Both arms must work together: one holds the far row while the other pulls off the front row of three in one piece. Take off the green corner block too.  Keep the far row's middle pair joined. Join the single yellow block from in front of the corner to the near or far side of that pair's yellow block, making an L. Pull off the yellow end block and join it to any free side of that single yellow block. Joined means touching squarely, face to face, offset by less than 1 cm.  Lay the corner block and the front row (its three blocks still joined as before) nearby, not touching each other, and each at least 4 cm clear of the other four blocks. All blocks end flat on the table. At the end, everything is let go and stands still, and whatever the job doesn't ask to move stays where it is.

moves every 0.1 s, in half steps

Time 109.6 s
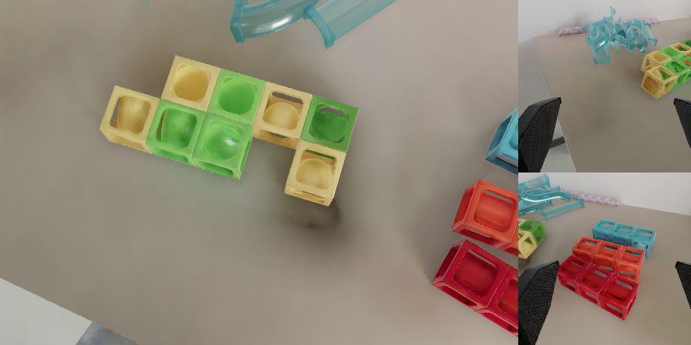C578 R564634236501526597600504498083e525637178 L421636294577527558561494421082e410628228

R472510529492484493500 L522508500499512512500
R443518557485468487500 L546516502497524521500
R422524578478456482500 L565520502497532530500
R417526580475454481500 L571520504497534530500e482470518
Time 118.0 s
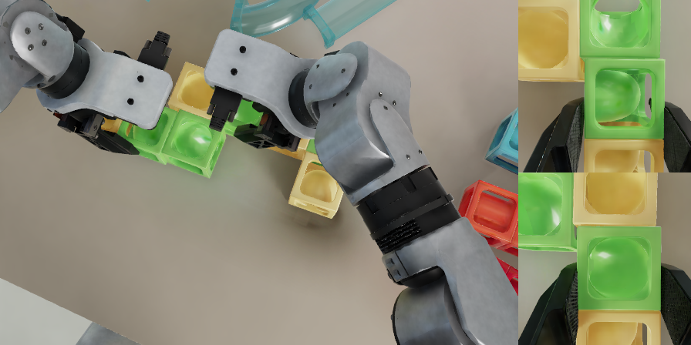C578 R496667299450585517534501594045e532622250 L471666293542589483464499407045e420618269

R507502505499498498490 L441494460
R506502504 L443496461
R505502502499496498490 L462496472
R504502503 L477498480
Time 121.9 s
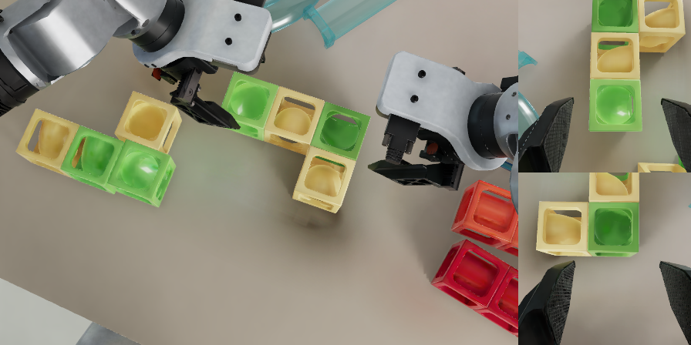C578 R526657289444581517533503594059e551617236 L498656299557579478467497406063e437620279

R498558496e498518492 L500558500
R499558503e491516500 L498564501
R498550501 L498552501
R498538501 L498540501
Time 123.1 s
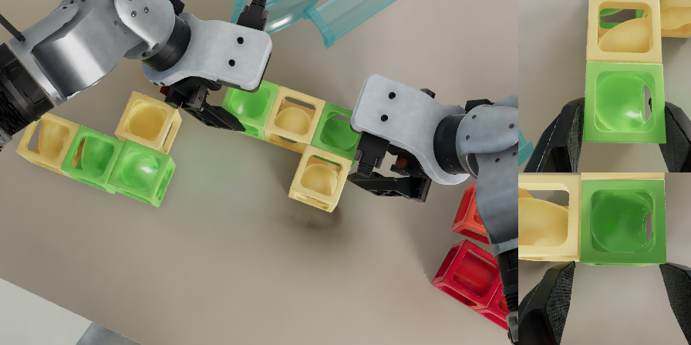C578 R523668290445581518535503594059e549622237 L498666300558579479467498405045e439625277

R467498514 L498508496
R464498513 L498508496
R472498511 L499508498
R481496507 L498508496
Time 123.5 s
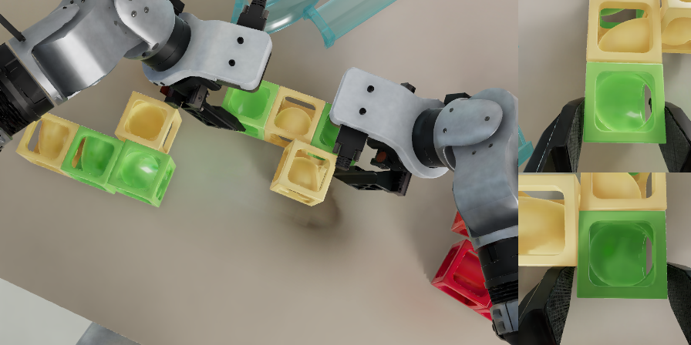C578 R519668291445581518535502594059e547623238 L498666300558579479467498405045e439625277

R489496505 L498508496
R493498503 L498508496
R495498504 L499508498
R495498504 L498508496
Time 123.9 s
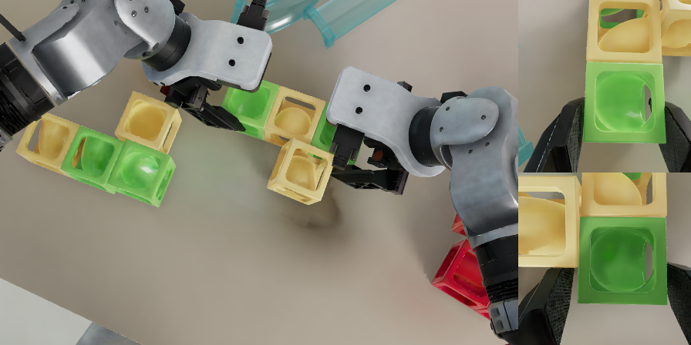C578 R518668292445581518534502594059e547622239 L498666300557579479467498405045e439625277

R495498503 L496508497
L498508496
L498508496
L498506496
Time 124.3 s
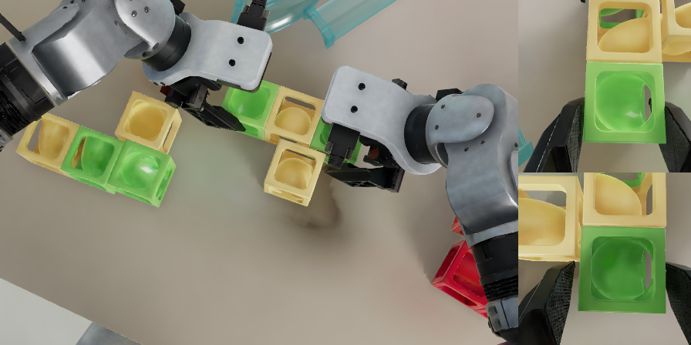C578 R517668292445581518533501594059e547622239 L498666300557579479467498406045e439625277

L499506498
R505500496500502500523 L498508496
R507500492500504500523 L498508496
R497502495498502501513 L496506497
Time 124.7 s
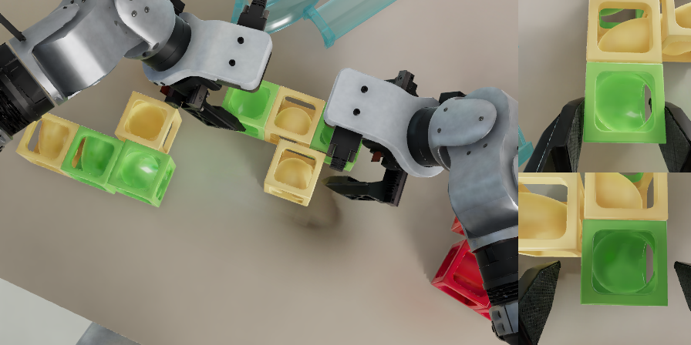C578 R518668291446582519534501594081e547622238 L498666300557579479467498406045e439625277

R485502501 L499506498
R478500506 L498506496
R479500508 L498508496
R483500506 L496508497
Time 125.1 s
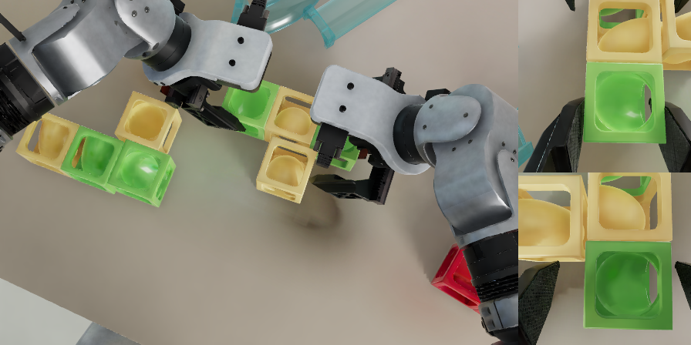C578 R515668292445581518534501594082e546623239 L498666300557579479467498406045e439625277

R485500505 L498506496
R493500503 L498506496
R495500503 L498508496
R514500498500502500476 L498508496
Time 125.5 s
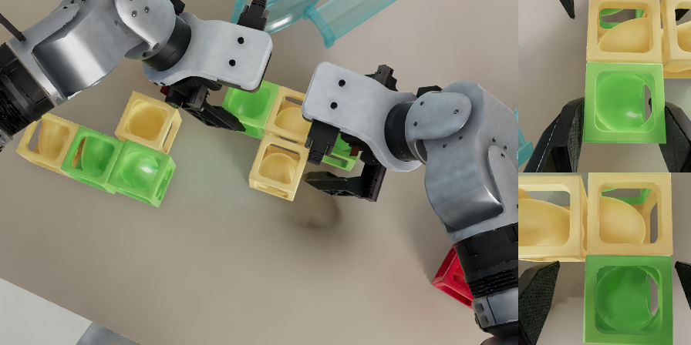C578 R513668292445581519534502594077e546623240 L498666300557579479467498405045e439625277

R531500496500502500476 L499506498
R524500495501500502460 L497506499
R512502497499500503460 L496508497
R503502496499500503460 L498506496
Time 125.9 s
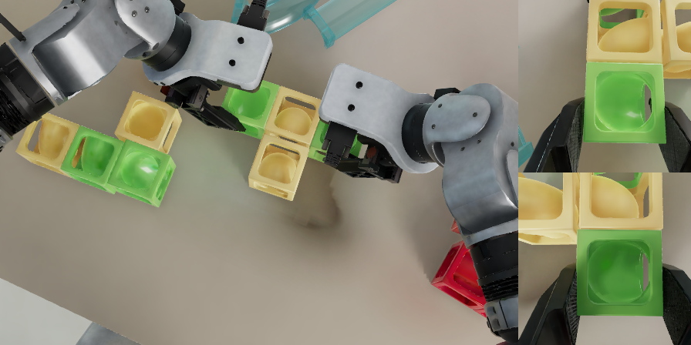C578 R517668292446582519534500594045e547622239 L498666300557579479467498406045e439625277

R501502497499500503460 L498506496
R501502497498502501460 L496508497
R501502497498502501460 L497506499
R503502496495502494490 L499506498
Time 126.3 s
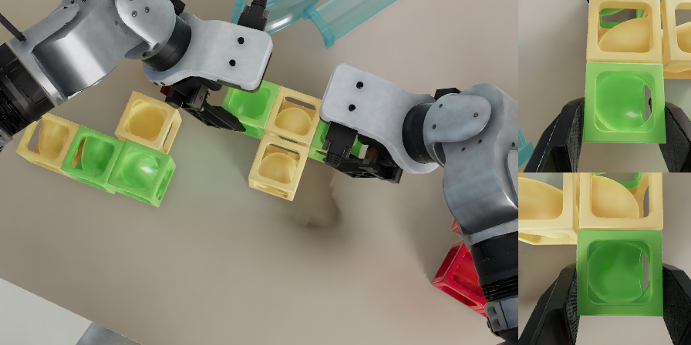C578 R517668292446582519534501594045e547622239 L498666300557579479467498406045e439625277

R505502497493500486490 L496508497
R507502497492500479490 L496508497
R505502497493500477490 L496508497
R505500496494500483490 L496506497
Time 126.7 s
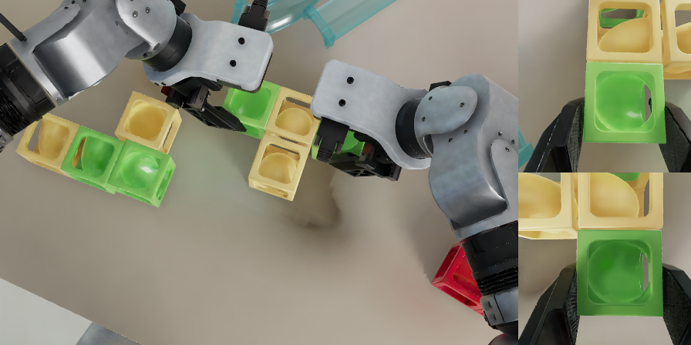C578 R518667292454587516535501594045e547620240 L498666300557579479467498406045e439625277

R507500497496500491490 L496506497
R518496491 L497506499
R530490488 L497506499
R540492487503500505490 L496506497
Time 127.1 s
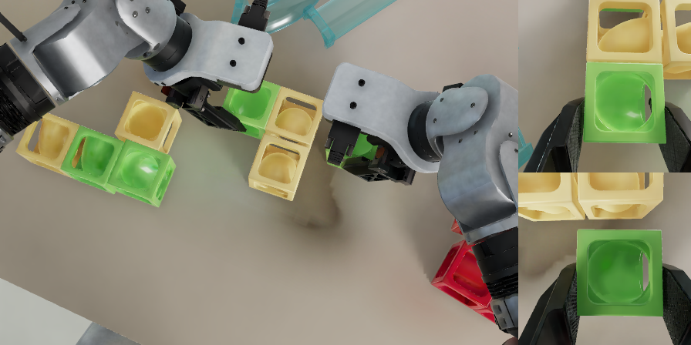C578 R522667290457589515536502593045e548619239 L498666300557579479467498406045e439625277

R538496486508498516490 L496506497
R540500487510498522490 L497506499498500501514
R541498489511498523490 L497506499498500501514
R530500494508498516490 L496506497498500501512
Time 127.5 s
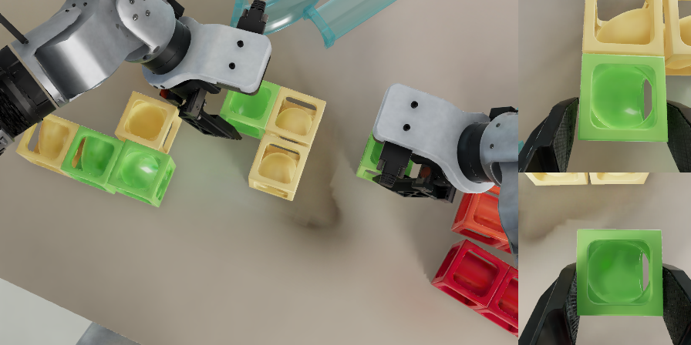C578 R529668287448583518534501594045e551621234 L498668299556580478468496405056e439625277

R521502497504500509490 L502496499
R508502498502500504518 L503494501
R504500498499500503518 L503494501
R504500498498502501516 L501494502
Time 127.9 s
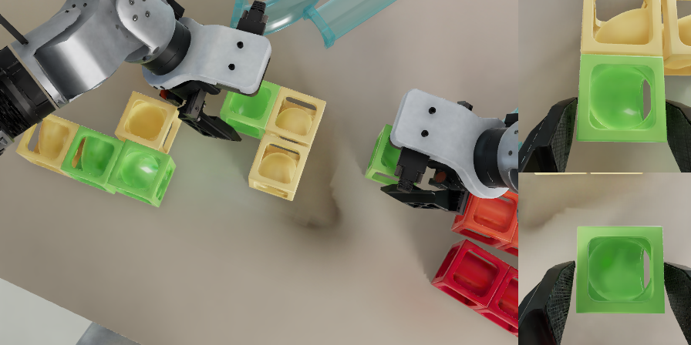C578 R531668287446582519534501594060e552621234 L498668299557579478467497405057e439625277

L501496502
hold
hold
hold
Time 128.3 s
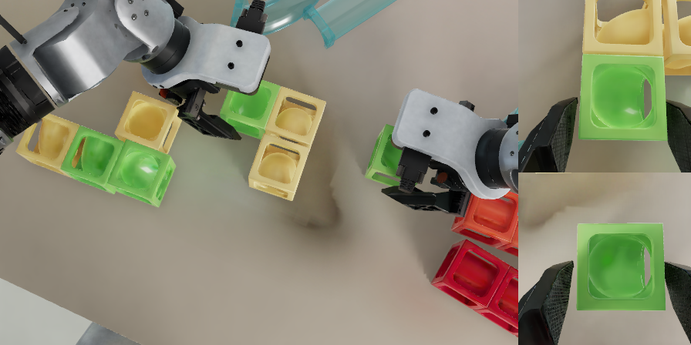C578 R531668287446582519534502594062e552621233 L498667299557579478468497405057e438625277

R498476501 L501472502
R498454501 L501446502
R498436501 L494430496
R495432503 L486432489
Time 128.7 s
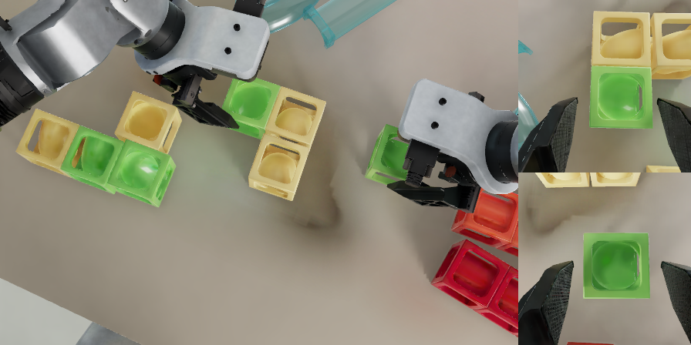C578 R532661287446582519535501594062e554618233 L497659300557580479468499405057e436622278

R475444494 L459454480
R455454489 L440472469
R436470482 L427484464497500499506
R428482479 L432486460498502496506
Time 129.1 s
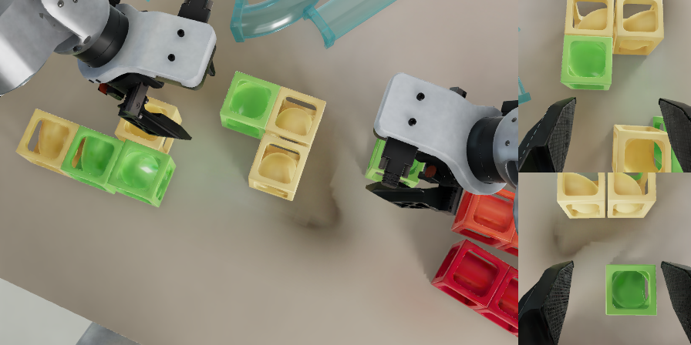C578 R524654285445582518534502594062e555615232 L485655296556580479469497405061e427618275

R451490486 L459486475
R476496492 L488488488
R494498501 L504492498
hold
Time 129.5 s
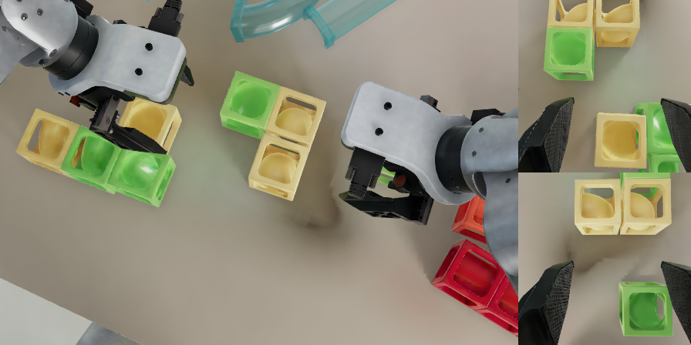C578 R520653283446582518534502594062e555616232 L482653293557579478467498406063e422616272

hold
hold
hold
hold
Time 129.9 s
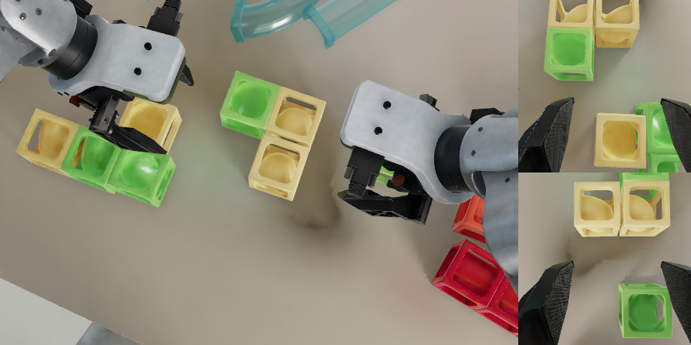C578 R519653283445582519534502594062e555616232 L482653293557579478467498406063e422616271

hold
hold
R459502498 L476502496499500498500
R415504494 L449502491498502496500
R383504488 L434498488499504494500
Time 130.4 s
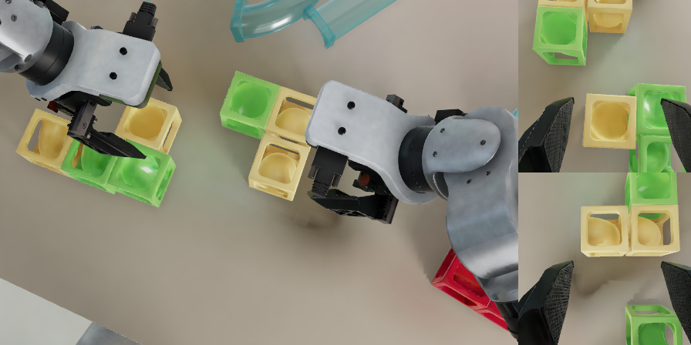C578 R510653283444581519535501594062e552618235 L475654292557579478468496405063e418615268

R379504485499502498500 L438492488499506489500
R381506484 L441488489501506488500
R386506484 L439488489501504488500
R387506488 L438488490501504488500
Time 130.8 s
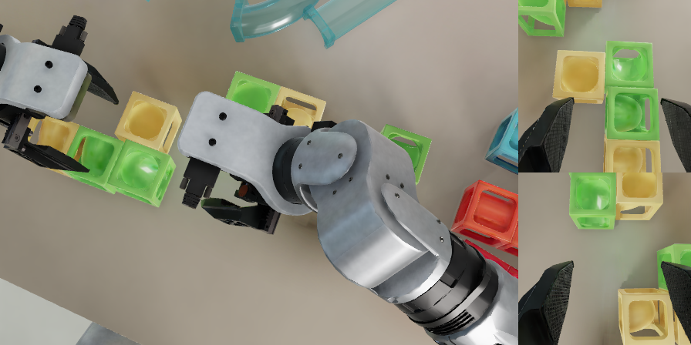C578 R487653281444580520535502594062e540624244 L463654289560576475466496406063e412611262

R392508488500504496500 L438490490501504488500
R433506495 L461490497503504492500
R481508502501504493500 L485490501504502494500
R507506505501504493500 L499492503
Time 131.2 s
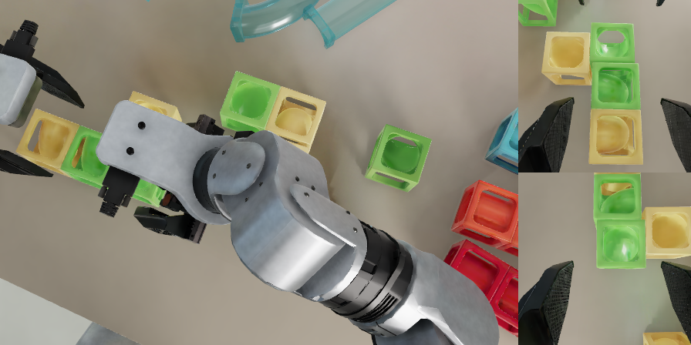C578 R476654280445581519536503593062e529626248 L457653288563574475465498406063e410608258

hold
hold
hold
hold
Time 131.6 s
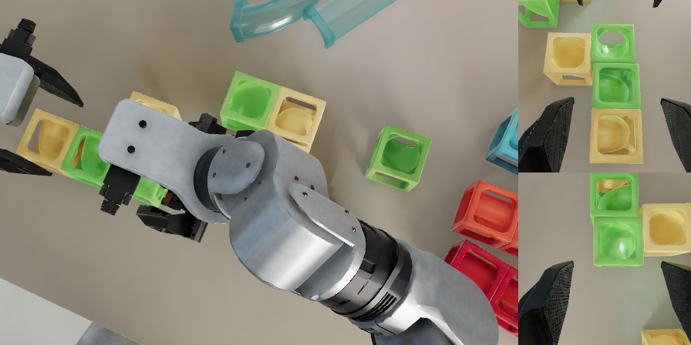C578 R476654280446582520537502593062e529626248 L457653288563573475465499406063e410608258

hold
hold
hold
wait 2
R500524500 L500526500
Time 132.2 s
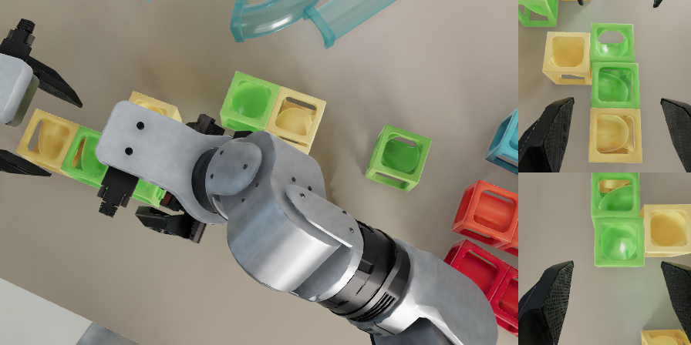C578 R476654280446582520537501593062e529626248 L457653288563573475465498406063e410608258

R502548499 L497550499500502500500
R500562500 L496566500
R503564501 L495566498
R501550502 L496552500
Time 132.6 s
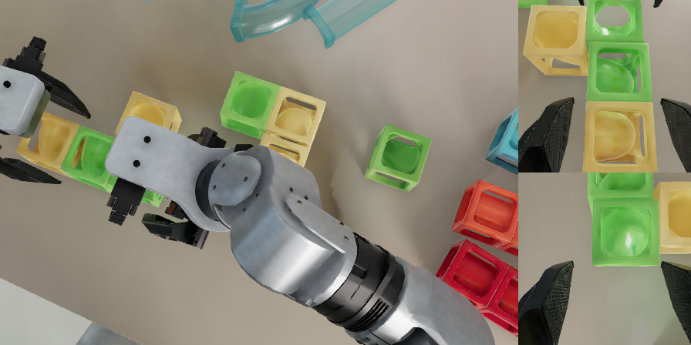C578 R476664280446582520536501593062e530630245 L457663288564572474465498406063e411616259

R501538502 L497540499
R499522503 L500522500502502504460
R496512500 L501512497501502502460
R494506501 L502504499501502502460e501488506
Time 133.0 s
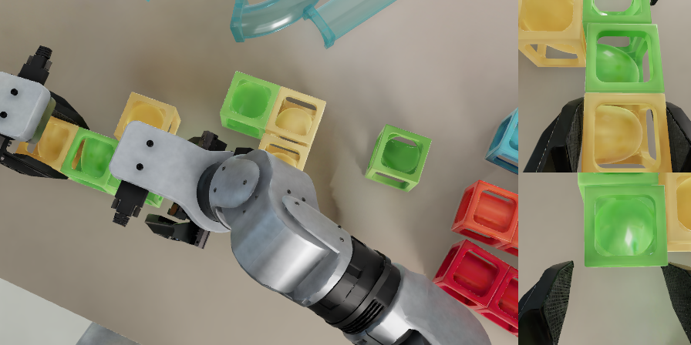C578 R476667280447582520536500593062e529632244 L456666288563573474464498407045e412618259

R491504500 L502504499500502500460e502488508
R488504503 L501504497498500501460
R485502505 L503504496497500499460
R484502508 L501504497
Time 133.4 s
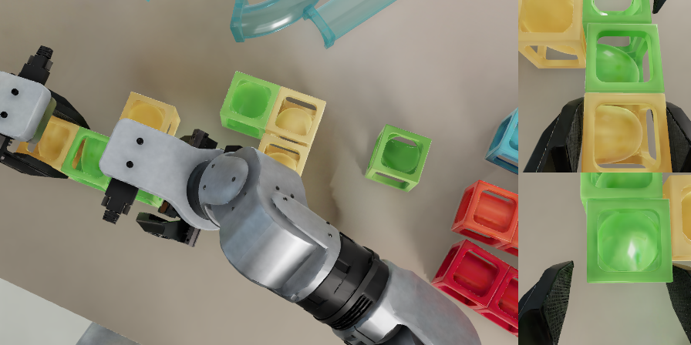C578 R474668281447582520537501593062e527632244 L456666288563573474464498407045e412617260

R481502507
R481502507
R478500506
R484498503
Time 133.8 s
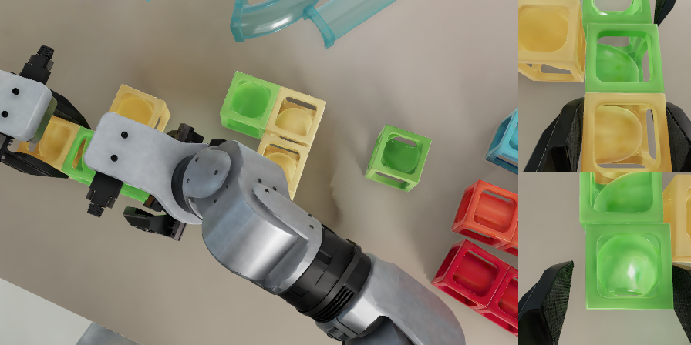C578 R470667282446582520536501593062e525631246 L456666288563573474463498407045e412617260

R494500501
R508496498
R515490495
R518462491
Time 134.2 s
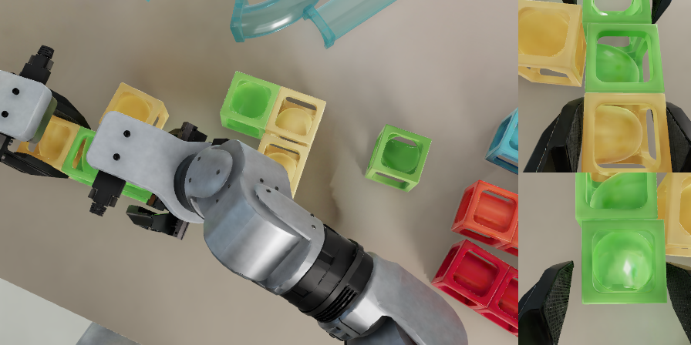C578 R472667282447582521537500593062e525631246 L456666288563573474463498407045e412617260

R515438490
R514424487 L492502488e494482496
R517424485 L483500479e489472490
R541452475499506507505 L477500471
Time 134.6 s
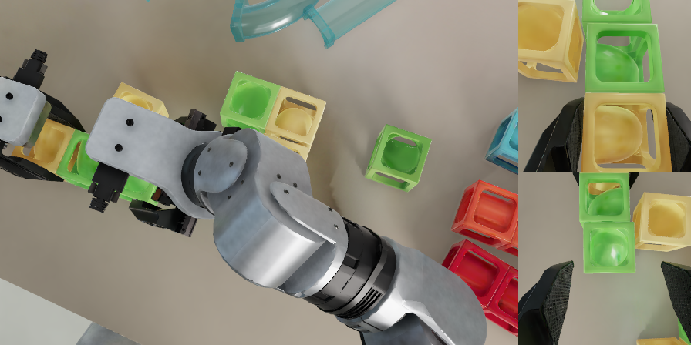C578 R475654281447582522537498593063e529627247 L455666287563574475464499407045e411614259

R565480464502514513505 L478502468
R577498458503518516506 L487502477500500500514
R576496459507518514500 L492502488498500501514
R576494463509518514506e571516421 L497472495498500501512
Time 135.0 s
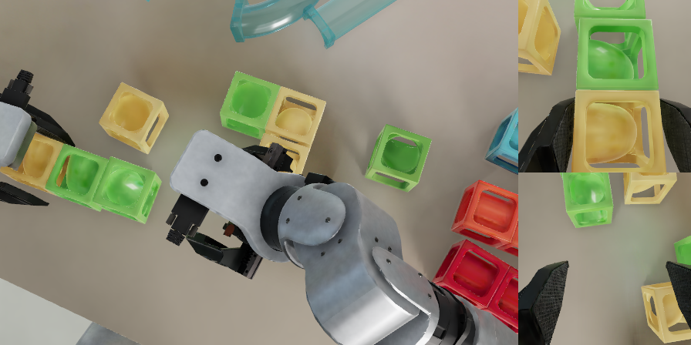C578 R490654275445578531549500587070e539632237 L452667283562574474465497406056e410611257

R575496462509516514500e572508410 L501440502
R572496461507516514505 L517422512502502499500
R570494462510516515500 L535424523504502498500
R574492464510516515505 L559450538504500503500
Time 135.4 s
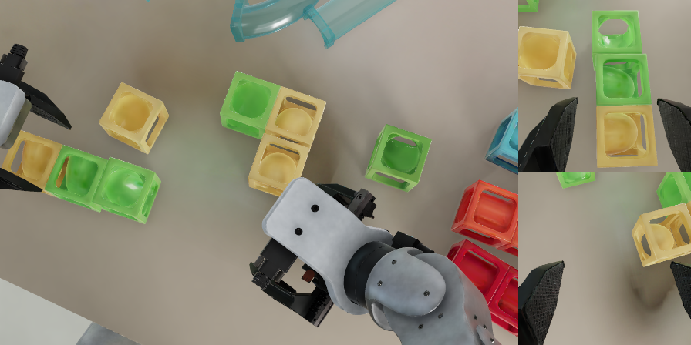C578 R505656268445574540559500580076e550632219 L455655286561575475464498407057e411604259

R575492466511516514500 L569474551503500507500
R573488471514516515506 L574492556503500512500
R578490473514516515500 L563506552500498518500
R557488488512512507500e502472430 L534508533499496516500
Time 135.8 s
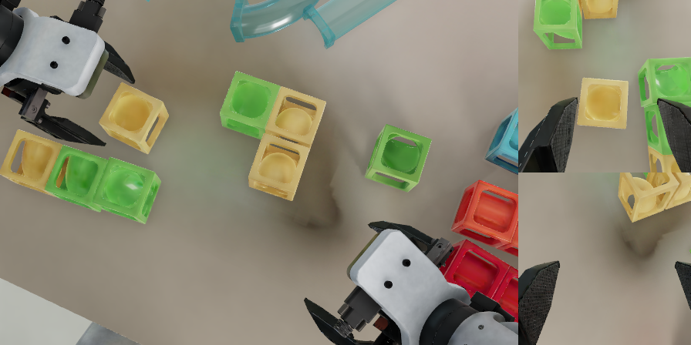C578 R517656261444567549567503574082e553629199 L470652295559577476463499407057e416612267

R530488501510506502500e504480471 L506510517499496512500
R506492504 L491504504501498506500
L497498504
R502504495 L500496504
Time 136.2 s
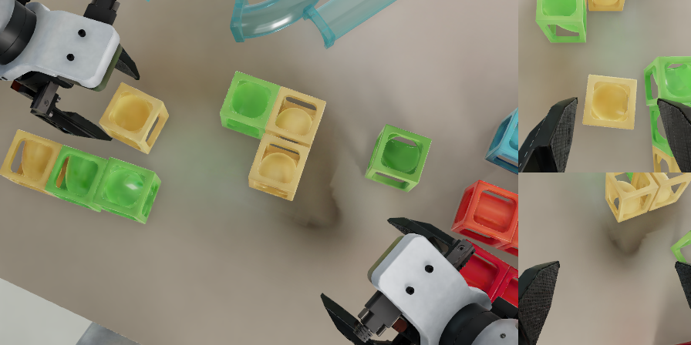C578 R520654262445565552568499573082e553627196 L469654296556579476464497407057e418613268

R501504493 L500494504
R502504495 L499496503
R501502497 L499496503
L501496502
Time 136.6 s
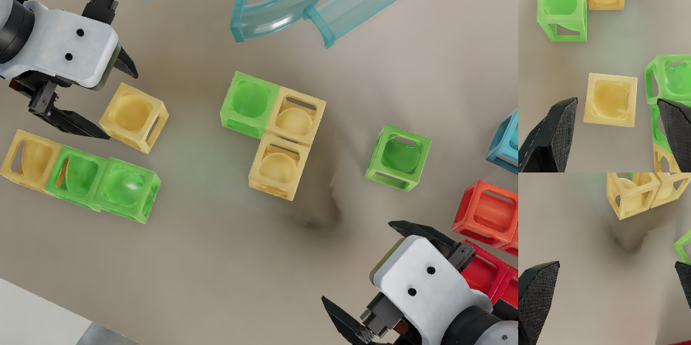C578 R520655262444565552568500573082e553627195 L469654296556579476464497407057e418613268

hold
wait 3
L505522502500510500500
L508546503500520500500
L504566503498516501500
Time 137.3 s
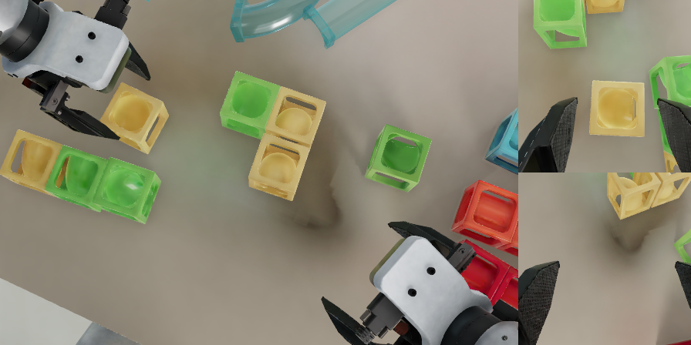C578 R520655261444565552568500573082e553626195 L471657296556578473458499409057e420616270

L494570501499508503500
L491554500
L494542496
L496524497e501500502
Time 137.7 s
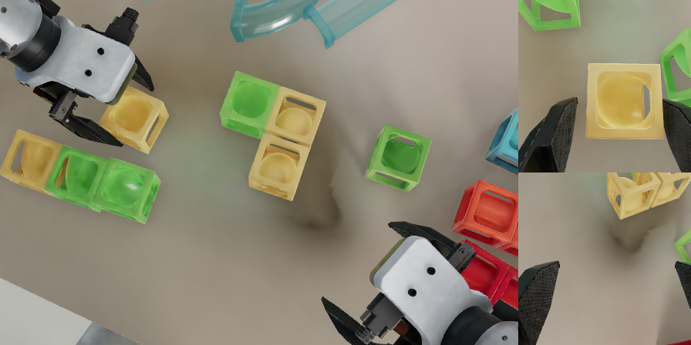C578 R520655261444565552568500573082e553626195 L470665297555579472456499410057e422620270

L497516495e501496502
L497508495496500502460
L500504496498500501460
L499502498498498501460
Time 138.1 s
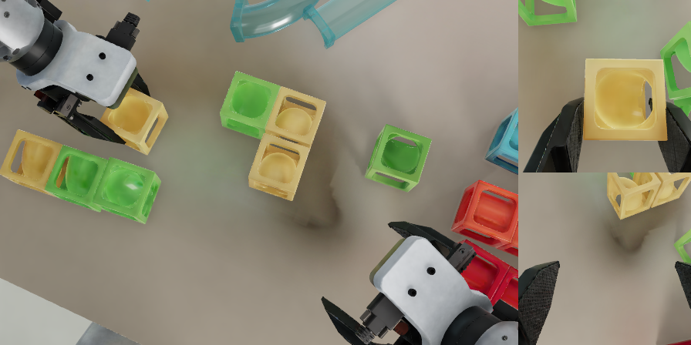C578 R520655261444565552568500573082e553626195 L470666296554579471456498410045e422619270

L501502497498498501460
L501502497498500501460
L501480497
L501458497
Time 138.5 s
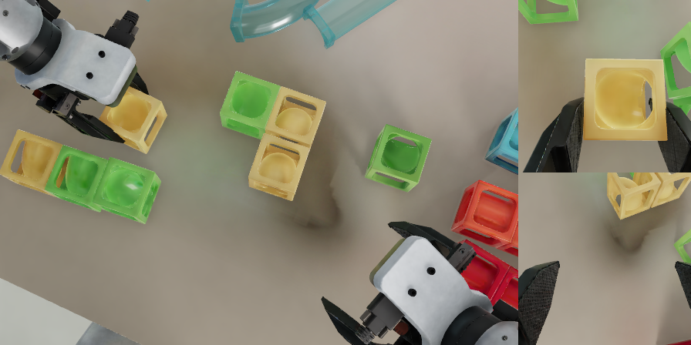C578 R520655261444565552568500573082e553626195 L470665296553580472456497410045e422618270

L506438495
L513430494501498497490
L532446478501492497490
L548460466501486497490
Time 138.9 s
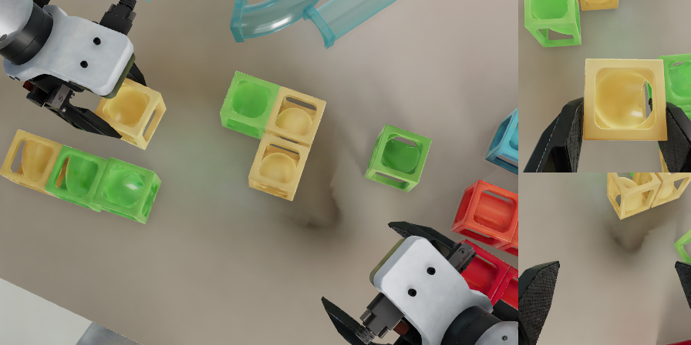C578 R520655261444565552568501573082e553626195 L472655294554580473459497409045e419613270

L562476454501484497490
L564484449499482498490
L541492465497488499490
L519496484500494500490
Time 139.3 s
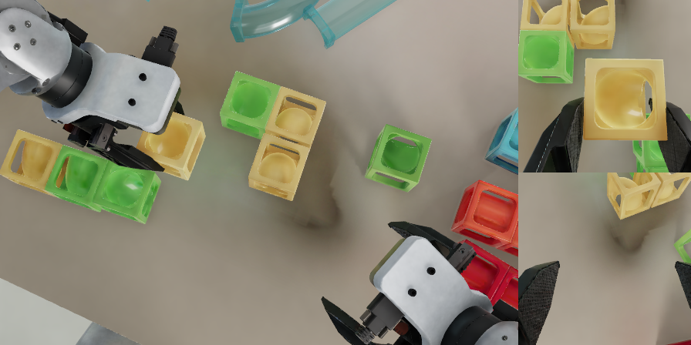C578 R520655261444565552568501573082e553626195 L481653287556579477466497406045e419612270

L507498501
L505496502
L504496503
L504496503
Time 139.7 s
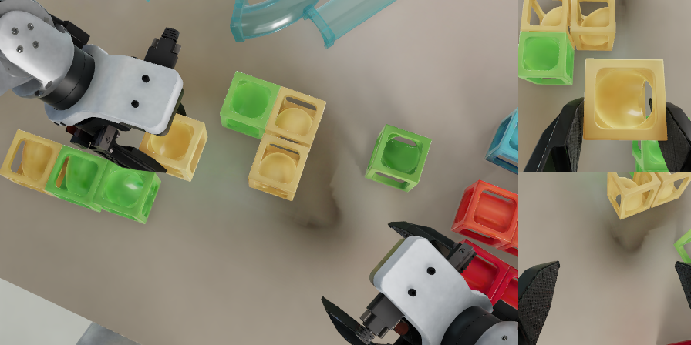C578 R520655261444565552568501573082e553626195 L481653287556580477467497406045e419612270

L502496504
hold
hold
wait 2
L522502472
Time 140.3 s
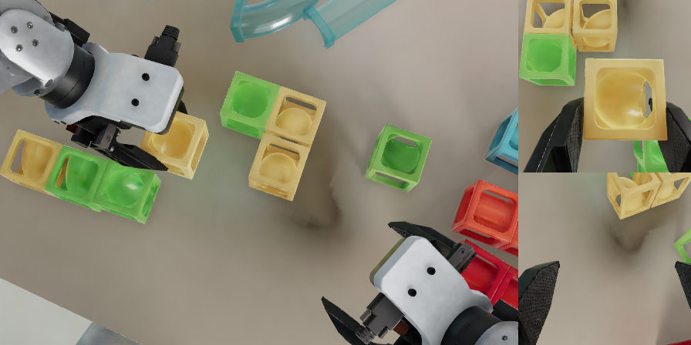C578 R520655261444565552568501573082e553626195 L482653287557579478467498406045e419612270

L545504445
L559506420
L557510415
L550526425
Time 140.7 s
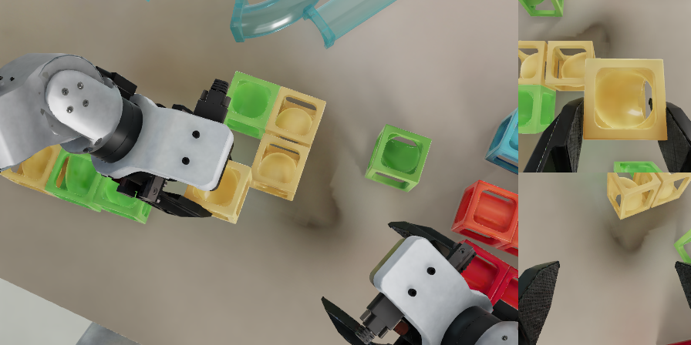C578 R520655261444565552568501573082e553626195 L493653276558578479466500406045e423616272

L546542435496500506490
L534562461496498506490
L525574479
L512562497
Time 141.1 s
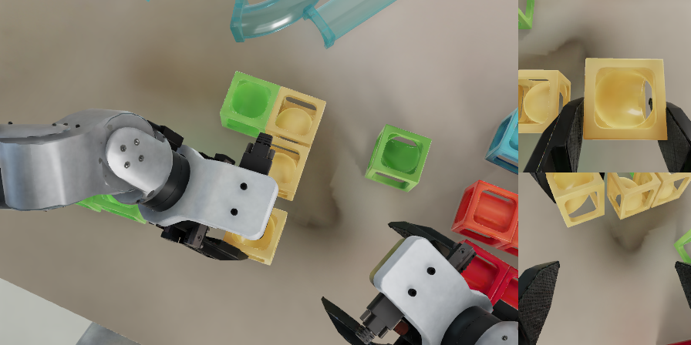C578 R520655261444565552568501573082e554626195 L499661269557579478467497406045e430624274

L504546498
Re507490501 L496528497
Re507488501 L497518495
L499510494500502500514
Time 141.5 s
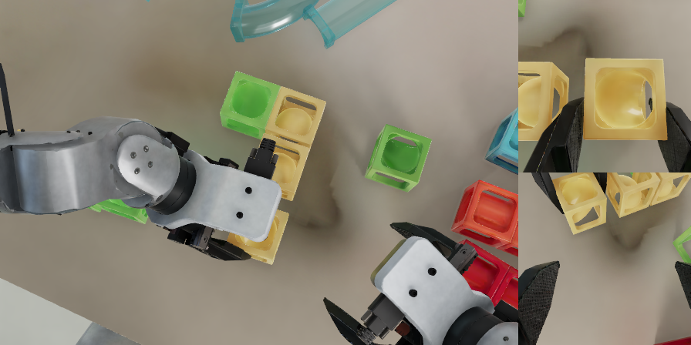C578 R520655261445565551568500573082e554625195 L500666269557579479467498406045e430626273

L499508494500502500511
L499508494498502501509
L497508495
L497506493
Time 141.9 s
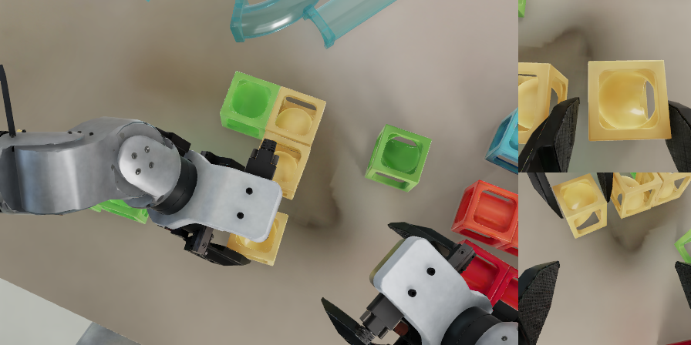C578 R520655261444565552568501573082e554625195 L500666269557579478467498406055e430626273

L497504495
R488508503 L498474496
R477518507 L498446496
R468526507 L503428510501508502500
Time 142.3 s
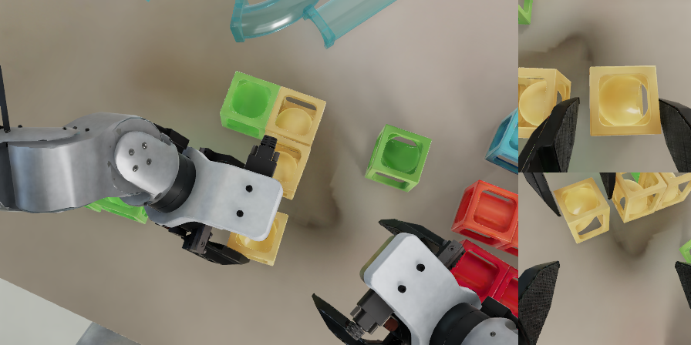C578 R517656262443564552568501573082e554627196 L500661269557580478466499406055e431623275

R467530505499502498500 L502430523502514504500
R466528508 L504456554504528509511
R464526508 L503480579504538513511
R464524508 L505498598510546515515
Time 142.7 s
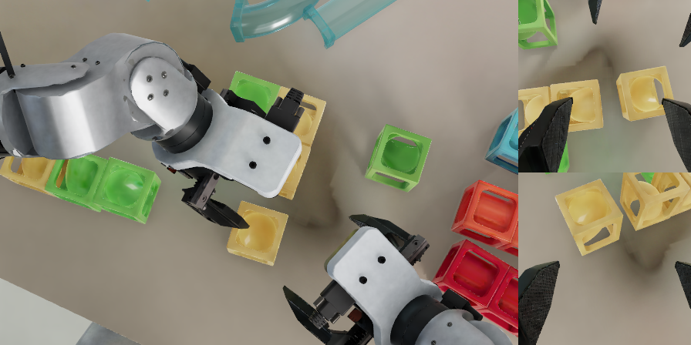C578 R511661264444564552569502572082e551631200 L502653278549582470449499414067e437615280

R464524508 L502504601511548517510
R462522509 L501504604511550517514
R463524511 L500500606512548516509
R478518504 L495500576510530511505
